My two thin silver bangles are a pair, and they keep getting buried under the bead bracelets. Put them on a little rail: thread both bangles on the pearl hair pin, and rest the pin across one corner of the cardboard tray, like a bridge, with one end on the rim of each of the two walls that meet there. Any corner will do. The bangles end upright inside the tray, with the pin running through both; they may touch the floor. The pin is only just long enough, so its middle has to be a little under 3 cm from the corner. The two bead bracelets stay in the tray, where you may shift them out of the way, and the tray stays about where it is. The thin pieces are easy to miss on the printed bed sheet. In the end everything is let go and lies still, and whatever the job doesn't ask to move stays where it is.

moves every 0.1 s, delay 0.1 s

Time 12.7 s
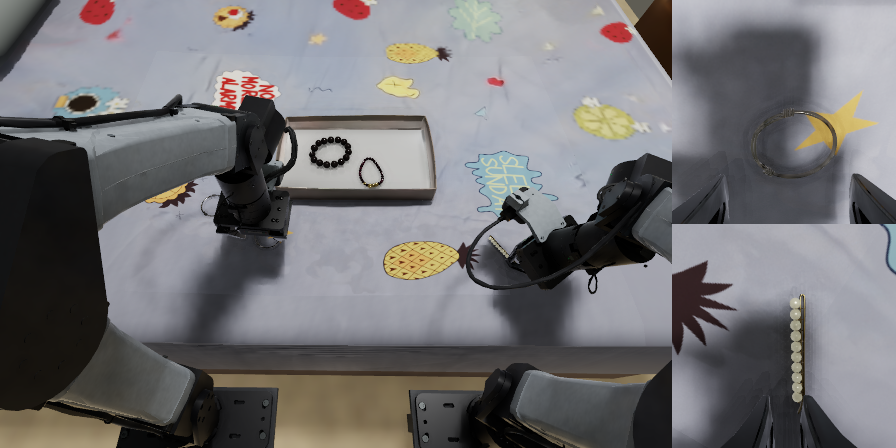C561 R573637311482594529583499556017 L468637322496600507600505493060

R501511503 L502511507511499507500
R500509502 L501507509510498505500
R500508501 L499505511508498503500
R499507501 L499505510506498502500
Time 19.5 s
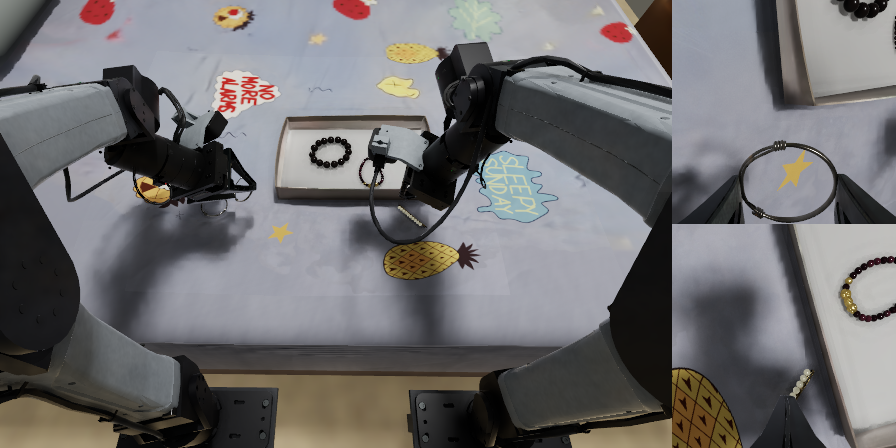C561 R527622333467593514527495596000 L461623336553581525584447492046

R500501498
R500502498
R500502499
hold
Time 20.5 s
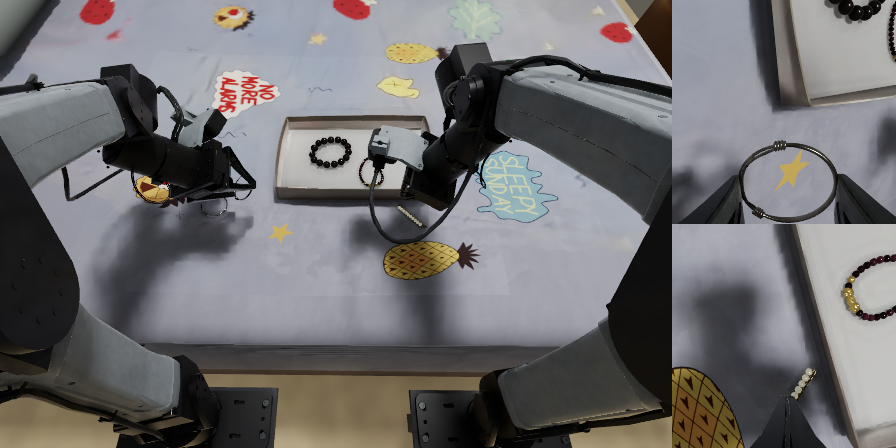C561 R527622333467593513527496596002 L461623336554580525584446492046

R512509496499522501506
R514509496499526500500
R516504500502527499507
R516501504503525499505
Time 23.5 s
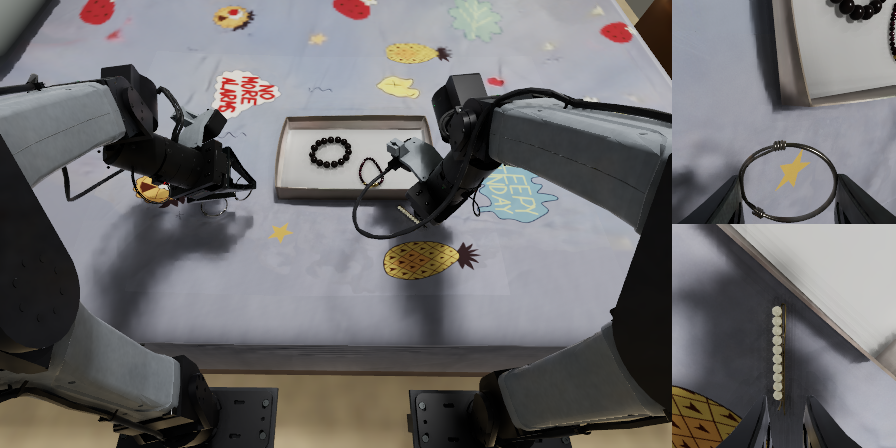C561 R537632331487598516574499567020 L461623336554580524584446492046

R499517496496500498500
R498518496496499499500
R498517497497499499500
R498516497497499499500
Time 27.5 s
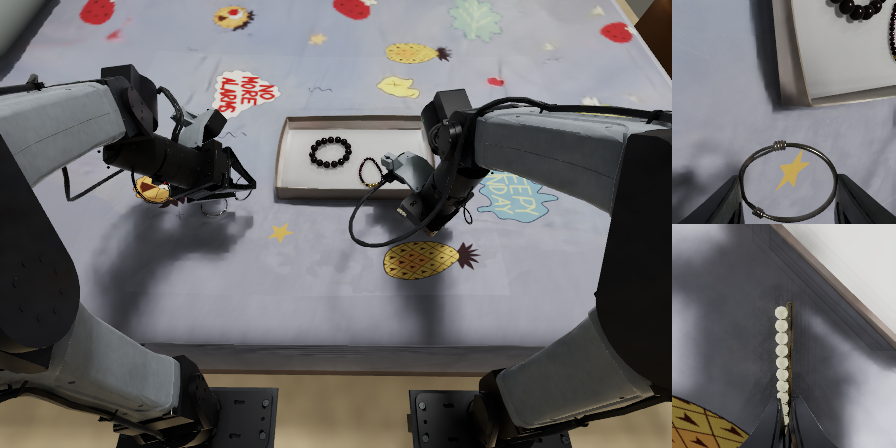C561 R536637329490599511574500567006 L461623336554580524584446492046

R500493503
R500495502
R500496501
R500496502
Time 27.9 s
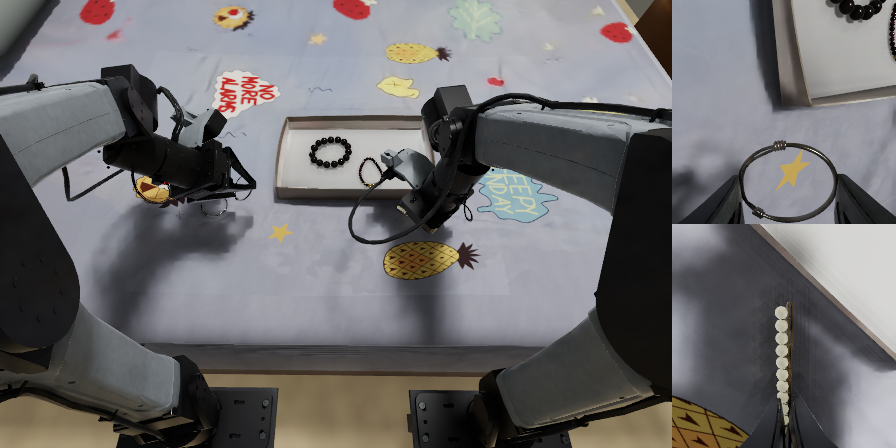C561 R536637329490599511574500567006 L461623336554580524584446492046

R500496502
R500497502
R500498501
hold
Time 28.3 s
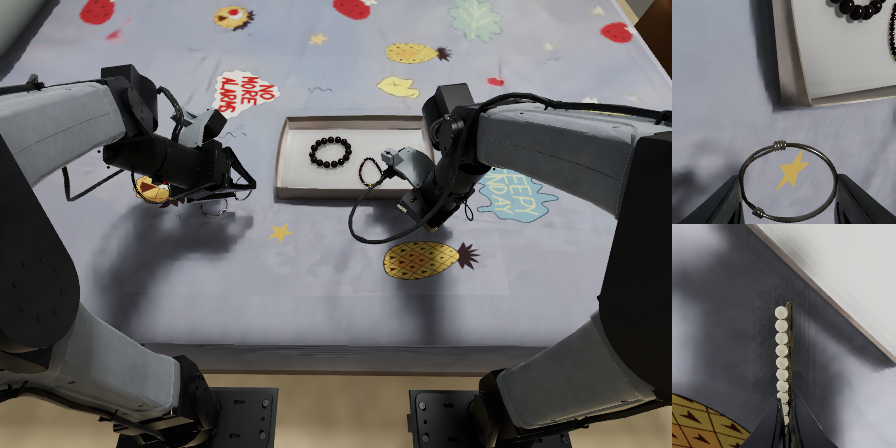C561 R536636329489599512574500567006 L461623336554580524584446492046

hold
hold
R500485499 L514495496503499494500
R499471497500498501500 L529491492506499488500
R499472498 L528491491506499488500
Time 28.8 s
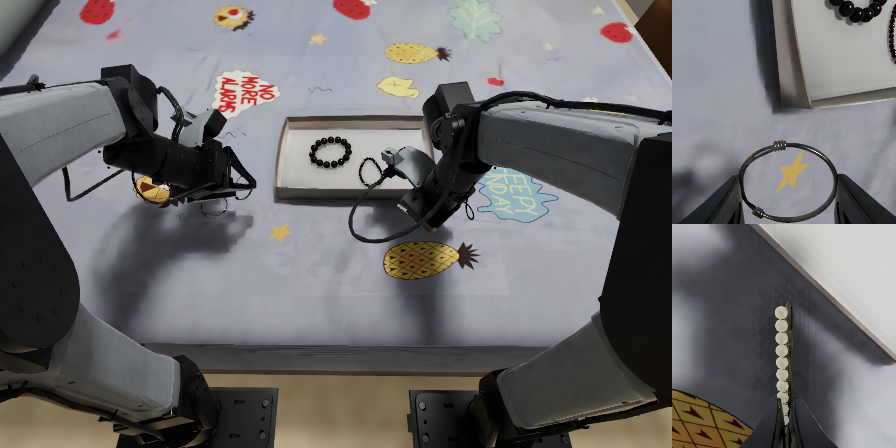C561 R536633329489599512574500567006 L462624336556579526582444493046

R495479498500490501500 L535483490508499485500
R491490495497482500500 L540478493511499483500
R493498495496484500500 L534482493509500485500
R489499497497480500500 L537480493510499483500
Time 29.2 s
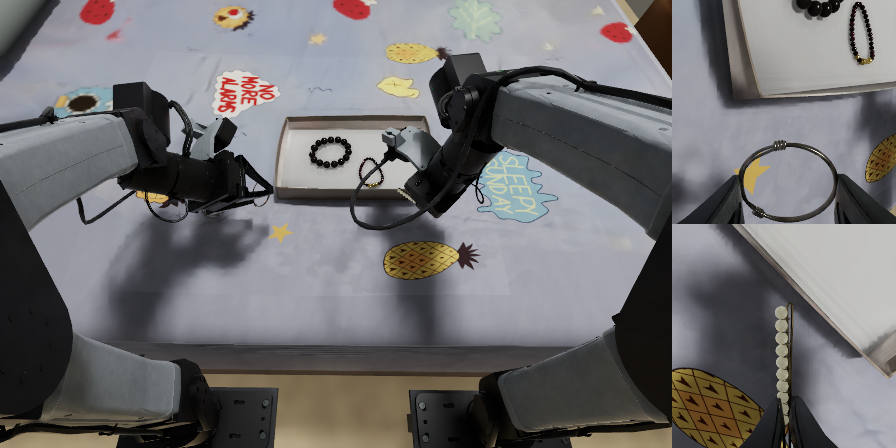C561 R535625331487598515569498572006 L471622332564571530576435491046

R487500498496476501500 L539478495511498482500
R489503497496480500500 L532482494509499485500
R487502499496478501500 L535477495511500483500
R487502497496476500500 L537476497513499481500
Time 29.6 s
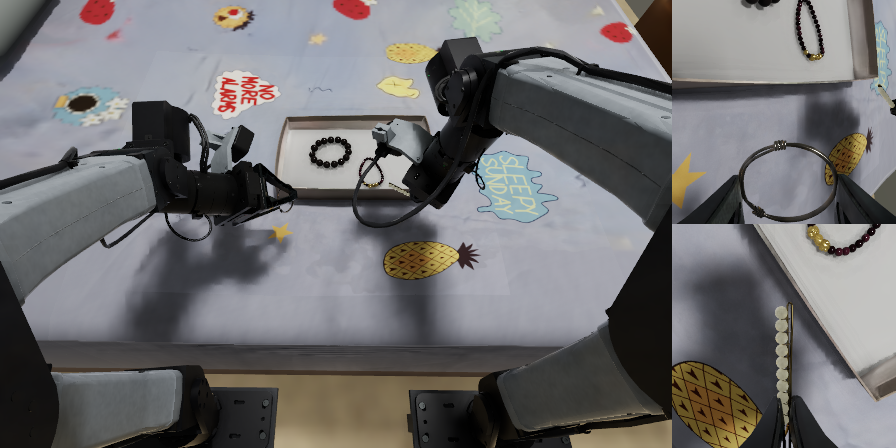C561 R531621332483598513553498585006 L481618329573558536566425488046

R489504498496480500500 L530481495510499485500
R487503498497478501500 L535476495512500483500
R487502497496475501500 L536471499514498482500
R489504497496480500500 L529477497512498485500
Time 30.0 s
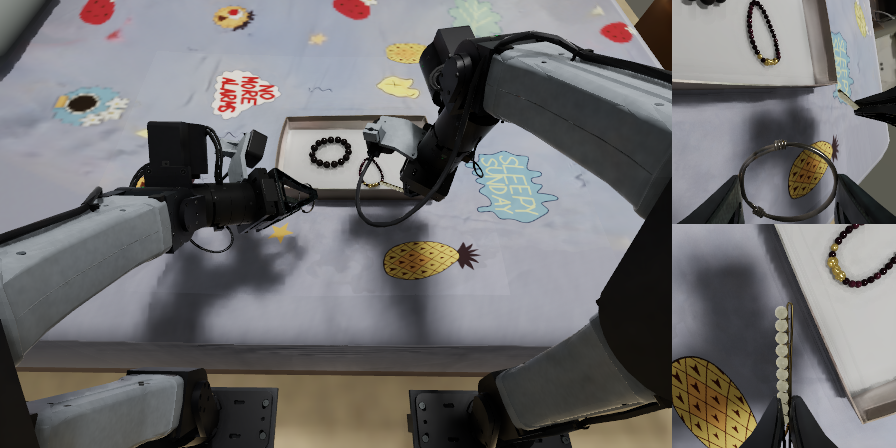C561 R528619333480597510536498593006 L491617326580545541555418484046

R487503498496478501500 L519478500510499489500
R486503496495476501500 L506478508509498494500
R484500498495472501500 L502483506508499497500
R483500498496470501500 L501488502506499498500
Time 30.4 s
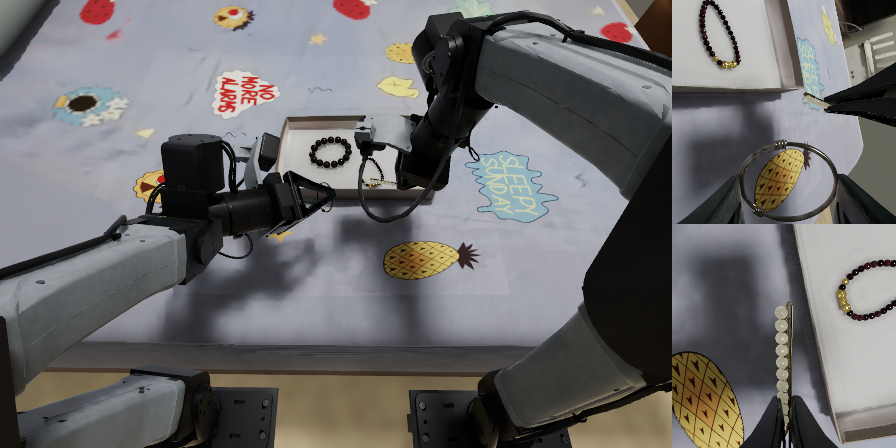C561 R524616335477597507516497599006 L496614326583537542548414481046

R483500496495469501500 L501490501505500499500
R484500495495468501500 L501492500505500499500
R485501494494470500500 L501497499
R487503493494473500500 L501501498
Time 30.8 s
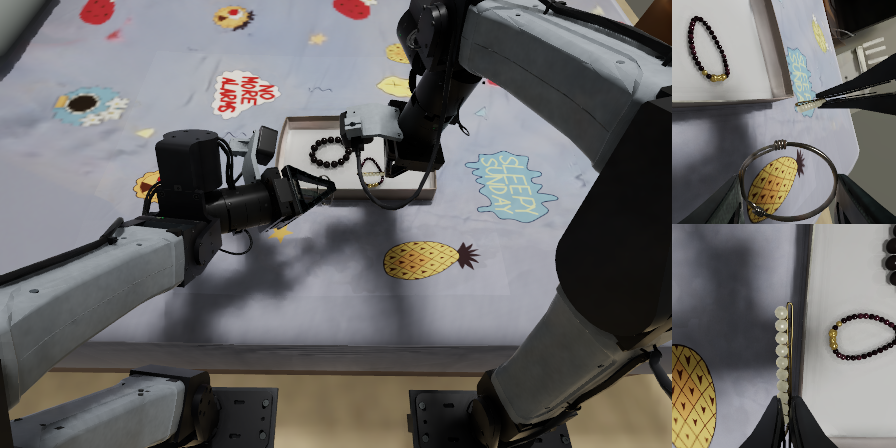C561 R519612337475597502488495599006 L496611326583534545547415477046

R489505491494476500500 L500502499
R493508491493483500500
R494509491493485500500
R494509493493486500500
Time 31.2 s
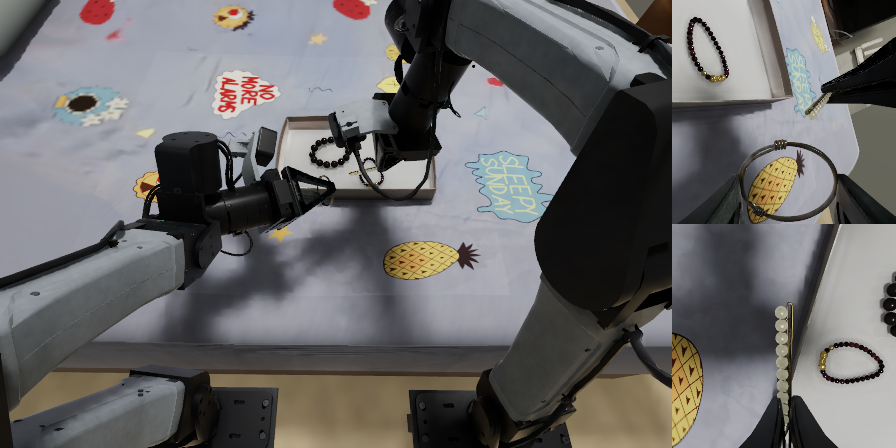C561 R517610337475597498471495595006 L496611326583533545547414477046

R492508494494484500500
R491507494494484500500
R493508493494487499500
R496510492493491499500
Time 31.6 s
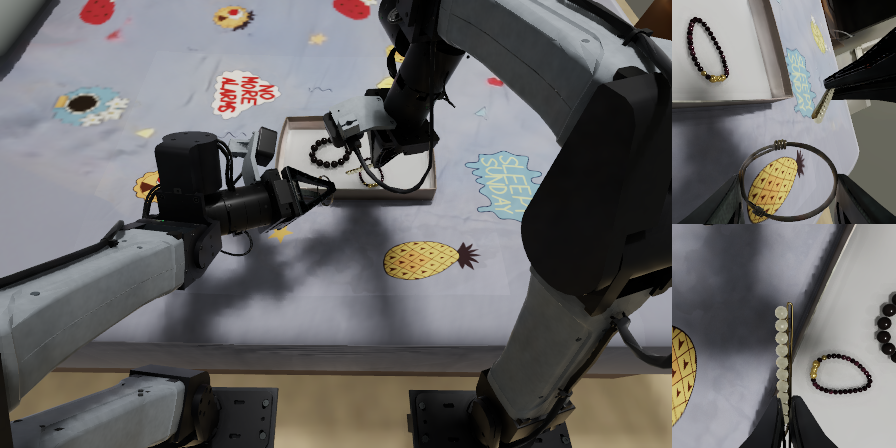C561 R515608338475597496460494592006 L496611326583533545547414477046

R498512492493494499500
R499513492493496499500
R499513493493497499500
R498513494493497499500
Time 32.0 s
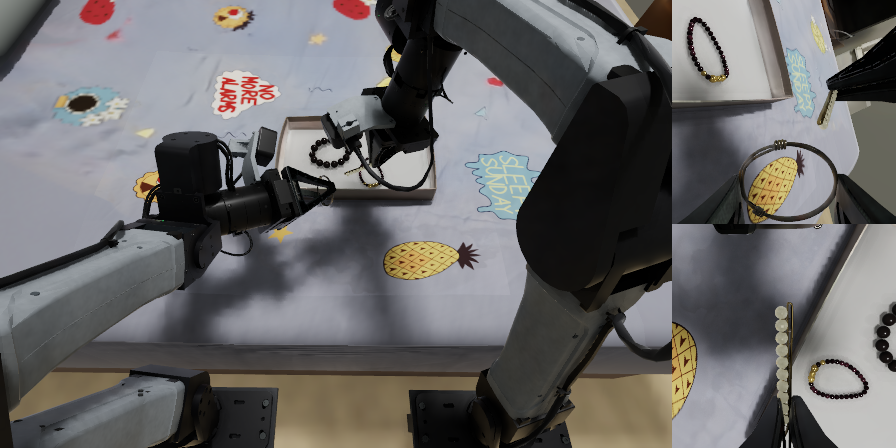C561 R514608337475597493456495590006 L496611326583533545547414477046

R498512495494498499500
R499507496497499499500
R499501497
R500499498
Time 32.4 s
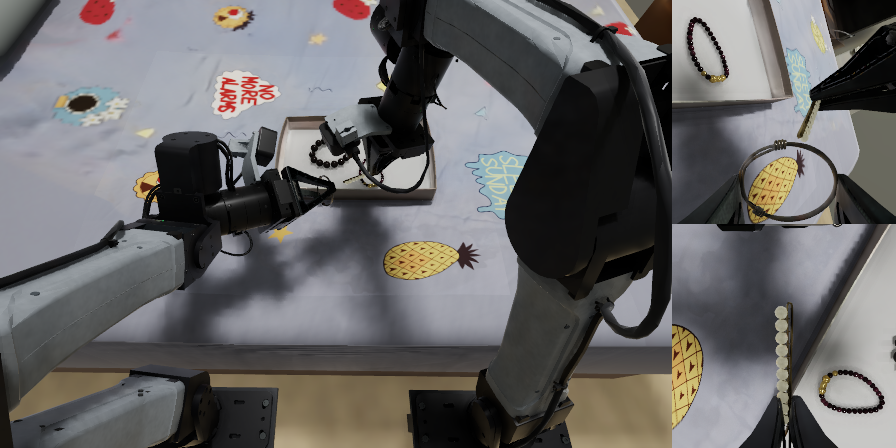C561 R514611336476596488454500589006 L496611326583533545547415477046

R501499498
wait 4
L505502504
L511503508
L516504513
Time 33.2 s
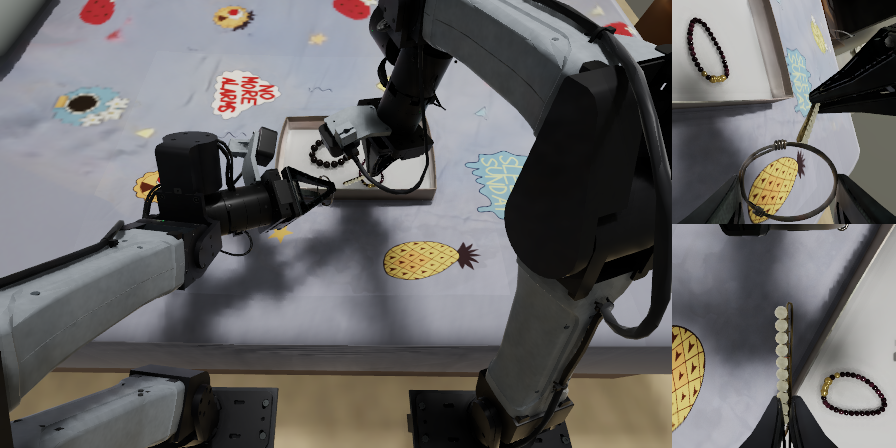C561 R514612336477596488454500589006 L497612326583534544547415477046

L519501517
R500498500 L519496520
R500498501 L519491522503497499500
R500498501 L519491520504497498500
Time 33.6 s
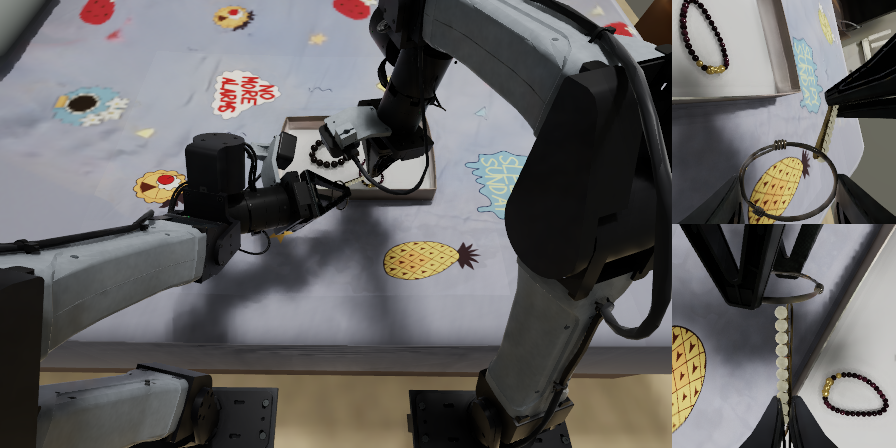C561 R514612336477596488454500589006 L503616328583536542548415479046

L518493517503497498500
L517495515503497498500
L516497515502497499500
L511497512501497499500
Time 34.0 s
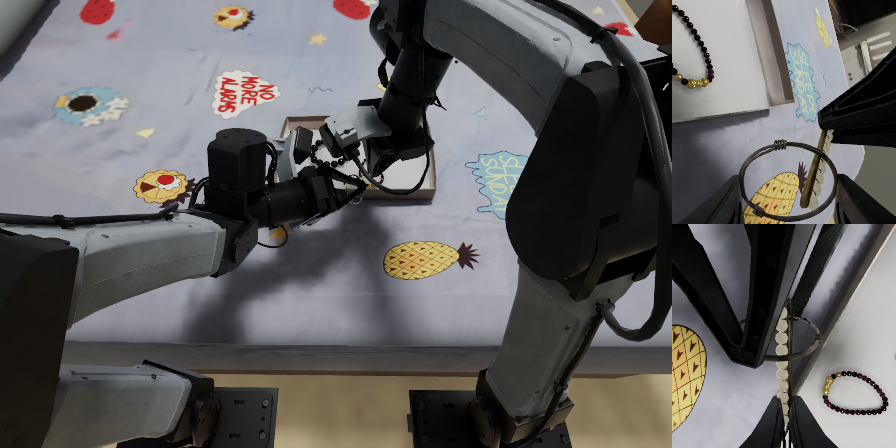C561 R514611336477597488454500589006 L508616331583535543548415477046

L507496510
L503496508500498499519
L502496507500498499519
L502496507501499499512
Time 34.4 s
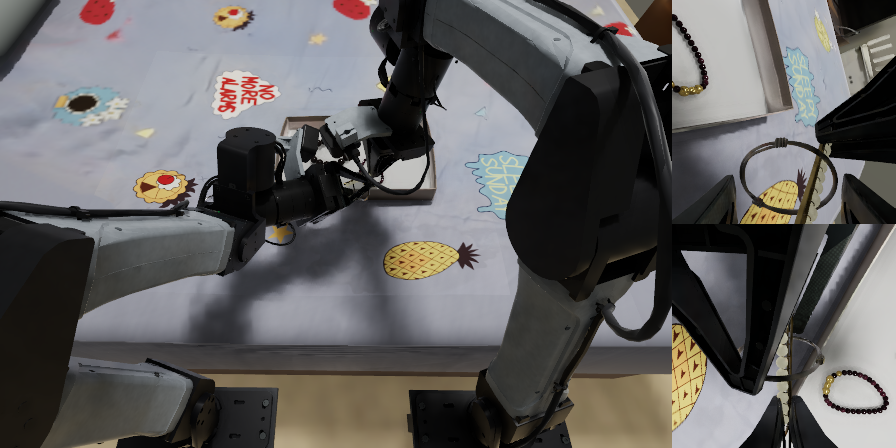C561 R514611336477597488454500589006 L510616331583535544548415478064

L502496507
L503496506
L502496504
L488498496
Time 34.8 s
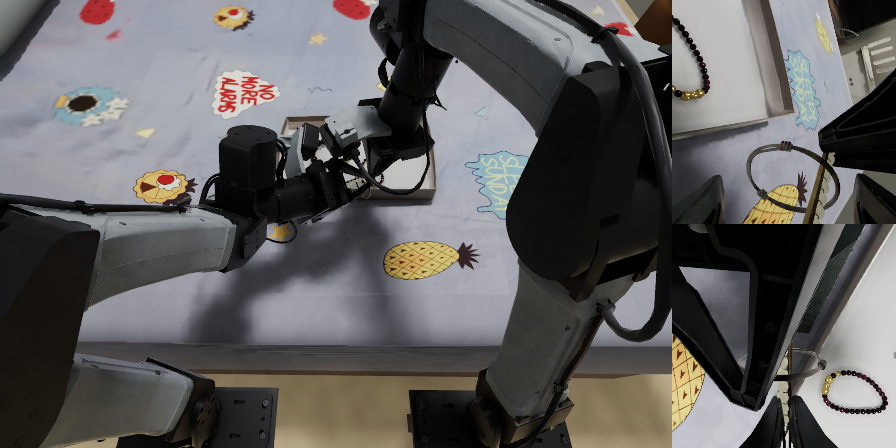C561 R514611336477597488454500589006 L510616333582535544548415479064

L475500489
L477500487
L470497481501501500500
L469493476499504501500
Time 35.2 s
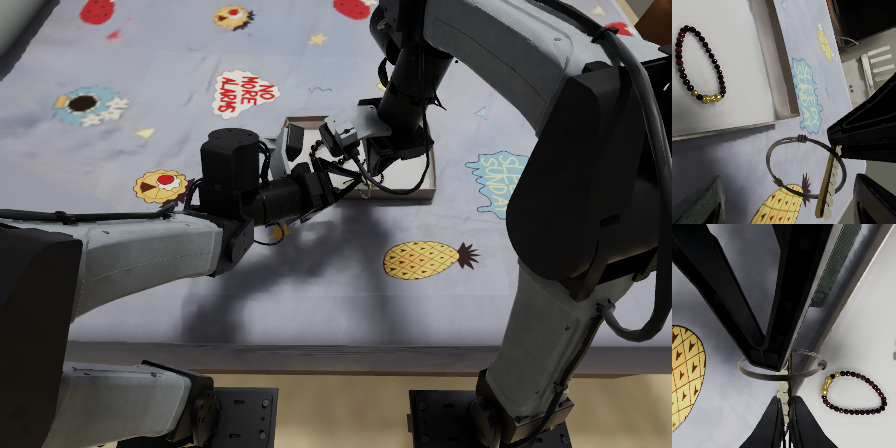C561 R514611336477596488454500589006 L504615332582534547548415479064

L471496476498504502500
L471505480493505509500
L472516484487506516500
L467520490484506521500
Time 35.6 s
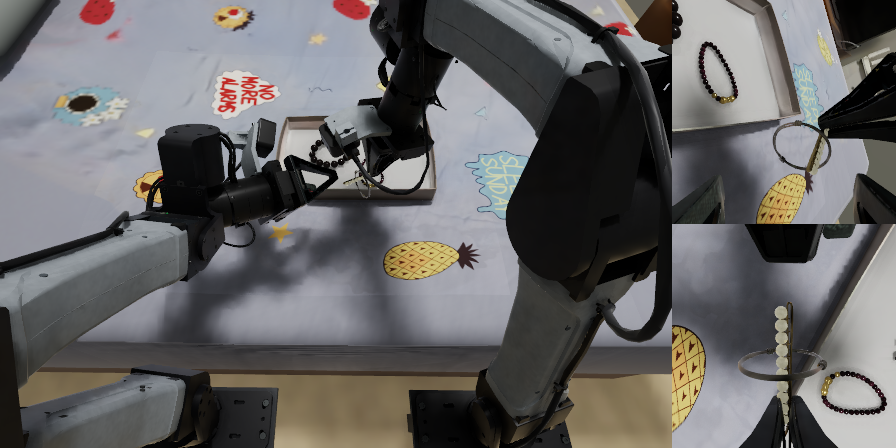C561 R514611336477596488454500589006 L494611331580536548551417478064

L463521491484506523500
L462529487481506525500
L461534484478506526500
L460531483478505526500
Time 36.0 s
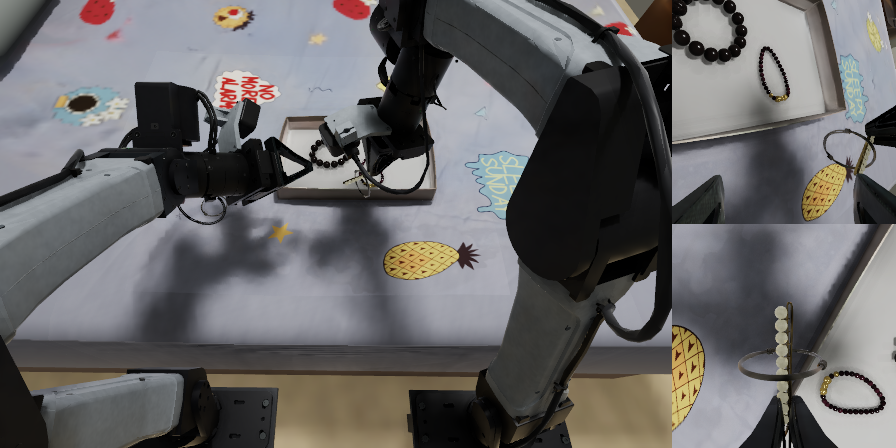C561 R514611336476596488454500589006 L482613336569560541570430484064

L460527484479505526500
L459525483480505526500
L458524483480504526500
L457523484480504526500
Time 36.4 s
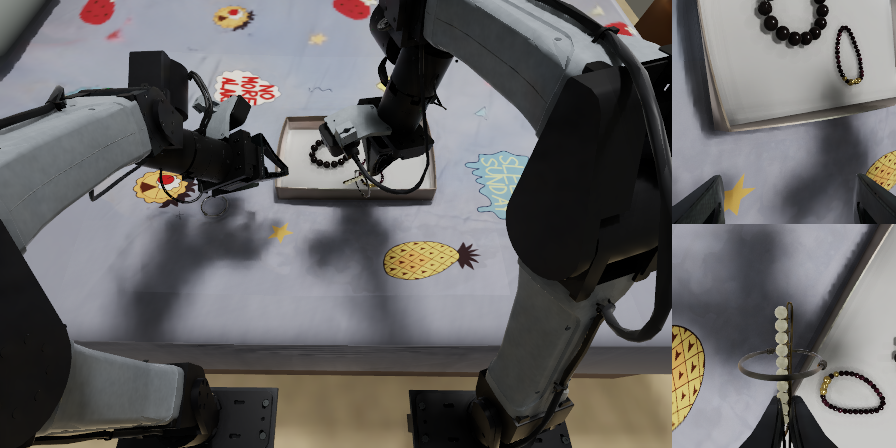C561 R514611336476597488454500589006 L471618338551580531585449490064

L456521484480503526500
L456520485480503525500
L455518484479503525500
L457517484480502524500
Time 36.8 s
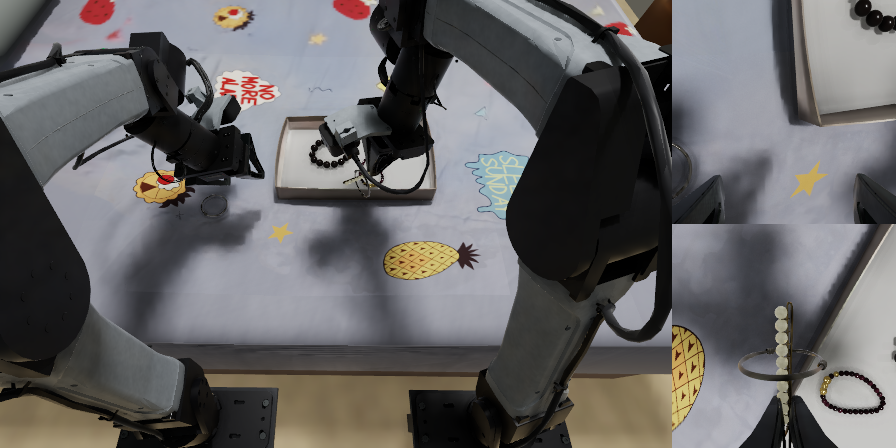C561 R514611336476596488454500589006 L459622341530593520596471494064

L461515483481502522500
L466513481482502519500
L476509479485501512500
L482511479487501509500
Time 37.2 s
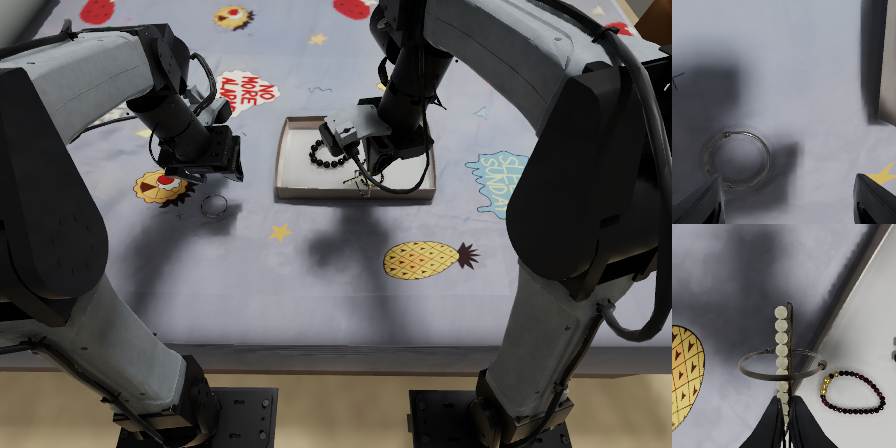C561 R514611336476596488454500589006 L450624343512599512599488494064

L486512479489501506500
L488514482489501505500
L489514483489500504500
L490514484490500504500
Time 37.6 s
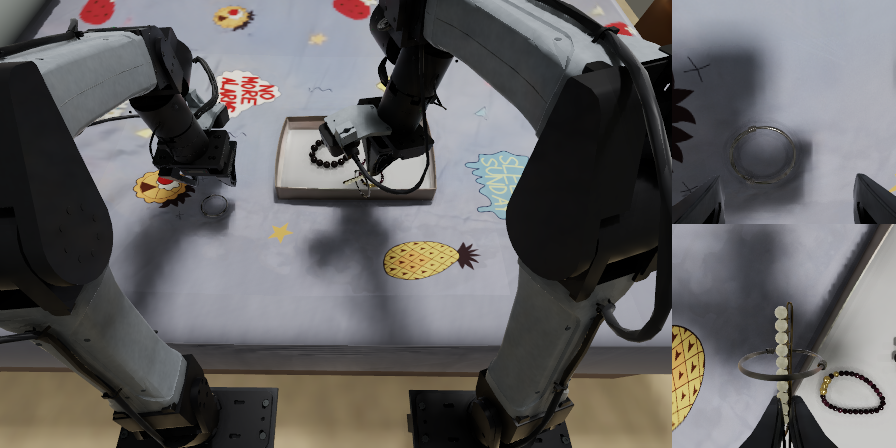C561 R514611336476597488454500589006 L447627342505600507600495494064

L490512485491500504500
L490511486492500503500
L492510486492500503500
L493509485492500502500
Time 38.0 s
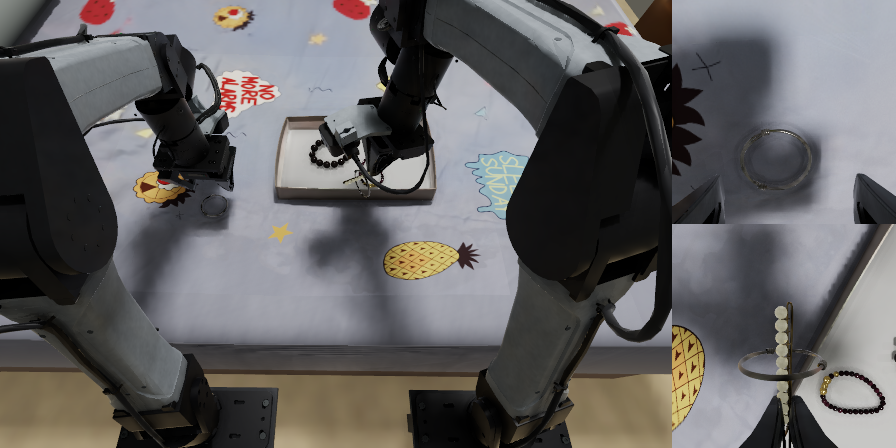C561 R514611336476596488454500589006 L445629342502600505600499494064

L495507485493500501500
L496505485493500500500
L497505484493500500500
L497505484493500499500
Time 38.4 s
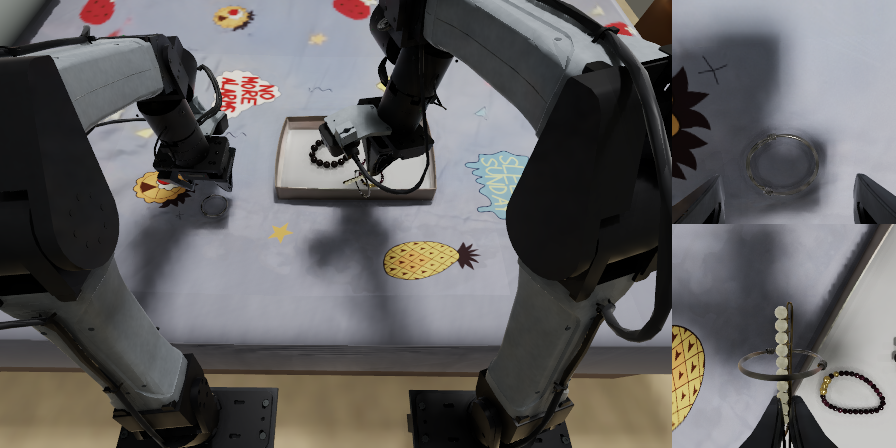C561 R514611336476596488454500589006 L445630342500600505600500494064

L497505484493500499500
L498505486494500499500
L500504489495500499500
L502503493497500500500
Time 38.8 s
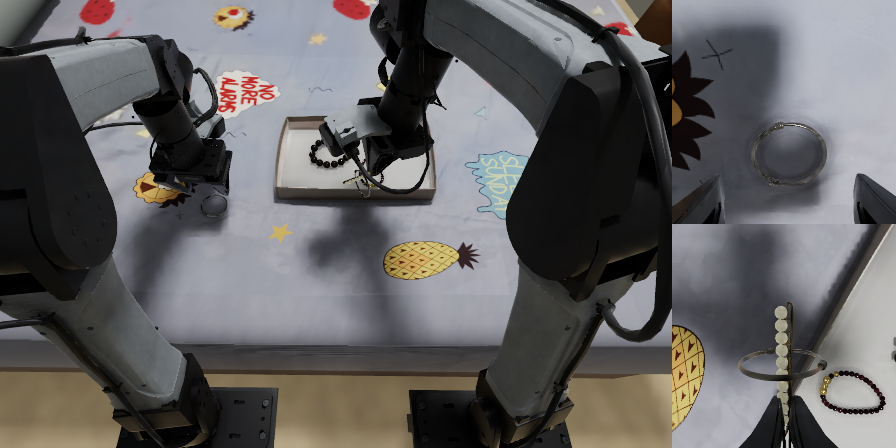C561 R514611336476596488454500589006 L443630340500600502600500494064

L502502496
L501501499
hold
L501499502
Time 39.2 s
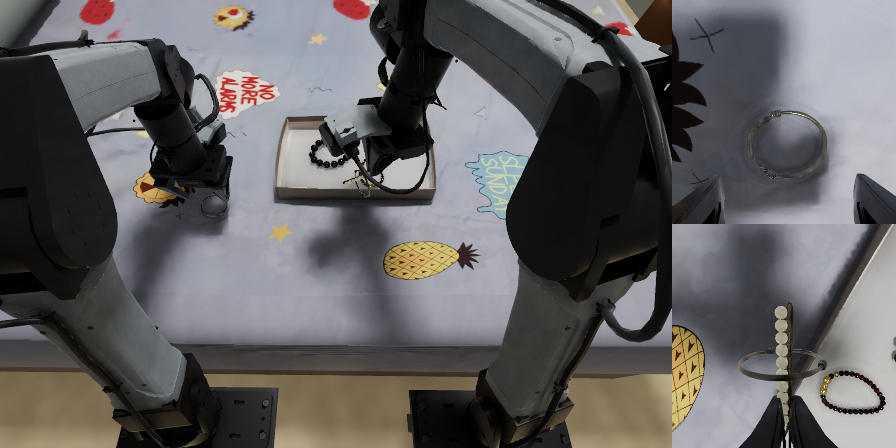C561 R514611336476596488454500589006 L444631338500600499600500494064

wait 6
L500507501500500502500
L500513502500500503500
L501517502500500504500
L502518502500500505500
L501514503501500504500
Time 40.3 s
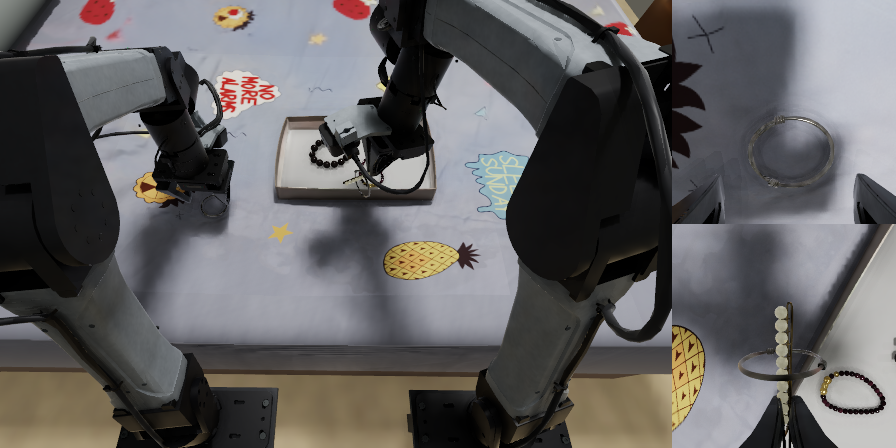C561 R514611336476596488454500589006 L443635338497600498600503495064

L500511503
L499510504
L500510503
L500511502
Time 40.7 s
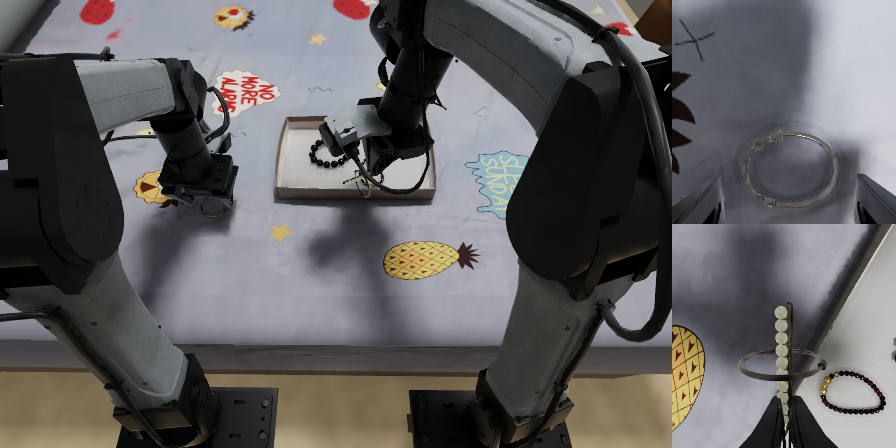C561 R514611336476596488454500589006 L443637338495600500600505495064

L501510501
L501509500
L501508501
L501507500
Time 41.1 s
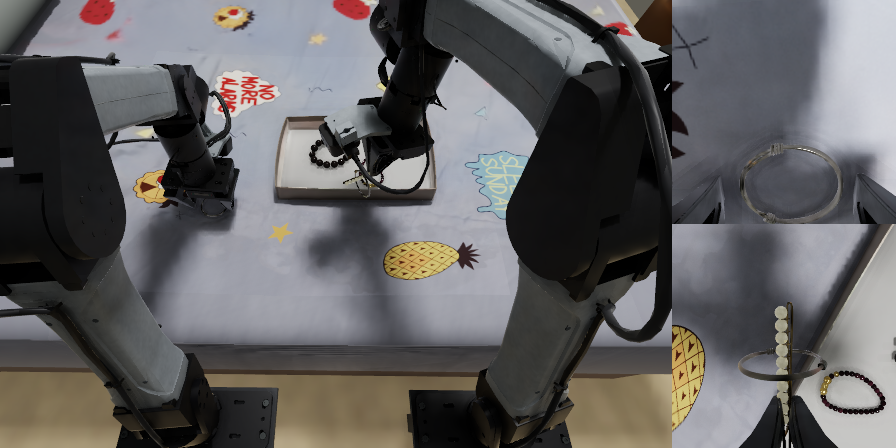C561 R514611336476596488454500589006 L443639338495600500600505495064

L501506501
L501506500
L501506500
L501506500
L501506500
L501506500
L501506500
L501506500
L501506500
L501506500499501500495
L501506500499501500495
L501506500499501500492
L501506500499501500492
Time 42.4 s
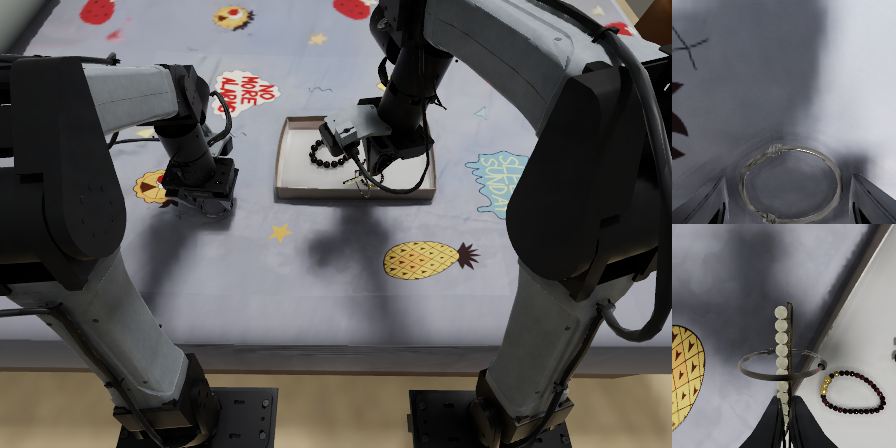C561 R514611336477597488454500589006 L443639339494600500600506495059

L500506500499501500492
L500506499499500500492
L499506499499500500492
L499506499499500500492
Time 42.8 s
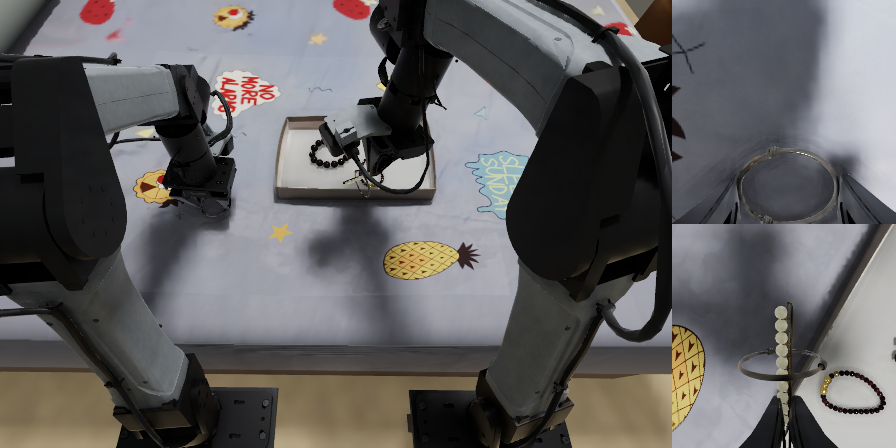C561 R514611336477597488454500589006 L444639339495600500600505495049

L499506499499500500492
L500506499499500500495
L500506499499500500495
L502488498502500493506
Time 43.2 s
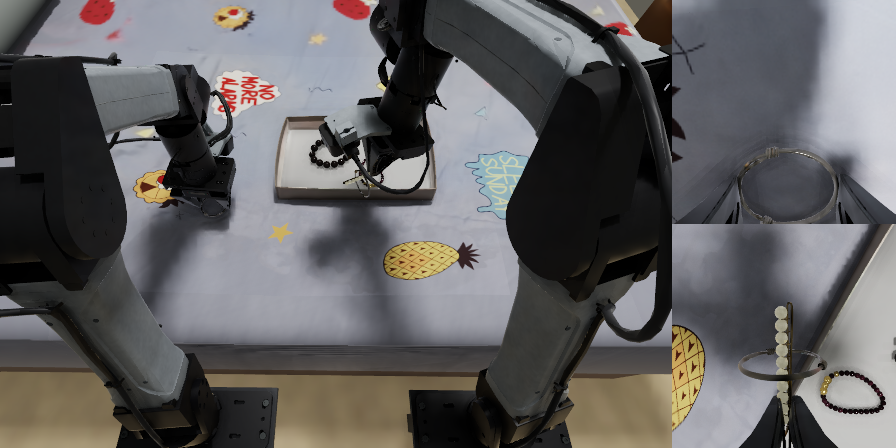C561 R514611336477597488454500589006 L444639339495600500600505495048

L505469498505500485500
L519464495508500478500
L531460494512500474500
L542461494515500473500
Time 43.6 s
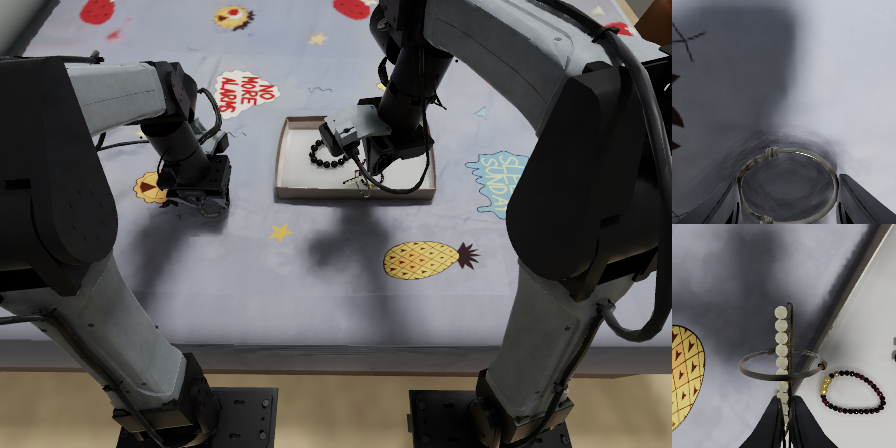C561 R514611336477597488454500589006 L445636338506600503600495497048

L548467492514501472500
L550470494514500471500
L550470497515499471500
L551468499516499470500
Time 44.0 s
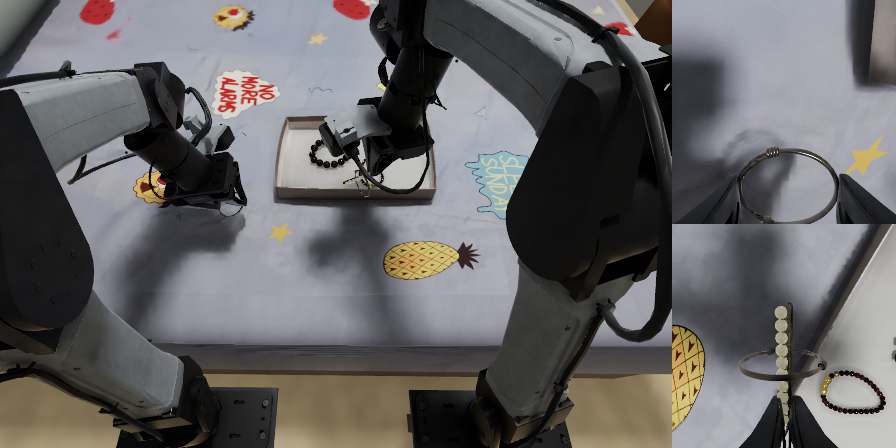C561 R514611336477597488454500589006 L456630333529595512596471497048

L552466500517499470500
L551465501518499470500
L551464501518499470500
L550463502518499470500
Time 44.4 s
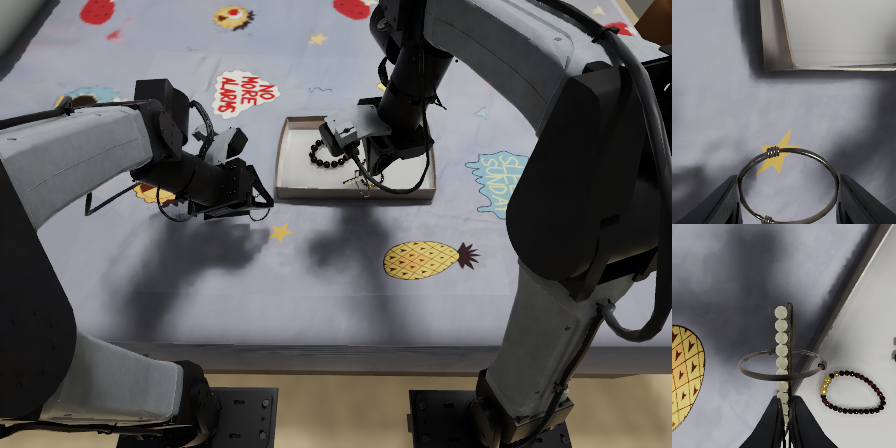C561 R514611336477597488454500589006 L470626329551583522586448495048

L550461503518499470500
L546461504518500471500
L541461506518500474500
L534462507517500477500
